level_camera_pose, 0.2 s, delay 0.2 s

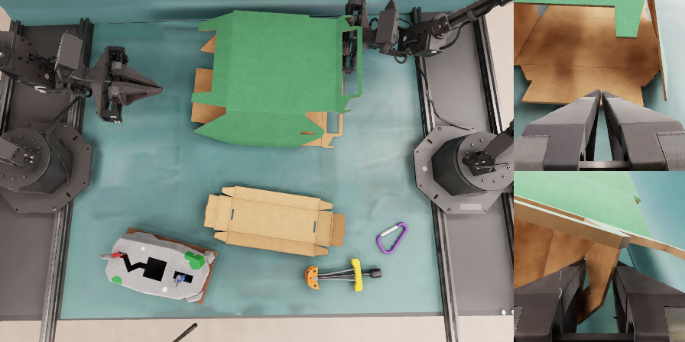R 149 607 438, -99 5 12, 9 -38 92, 16. L -204 589 294, 99 17 -1, -1 0 -100, 0. Camera 681, 2 98 19, 100 -2 0
R537652359401505512509462592016 L449647323599517499499500400000

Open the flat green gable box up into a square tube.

R537653359401506511508463592012
